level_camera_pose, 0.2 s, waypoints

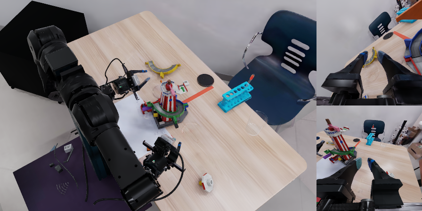R 73 890 467, 59 26 76, 79 -1 -61, 15. L -39 963 833, 85 3 52, 39 63 -67, 25. Camera 1094, 1 82 57, 100 -1 0
R518722367559526576579499439015 L490741458585503552539563433025

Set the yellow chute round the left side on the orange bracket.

L490742459581508558546550427026
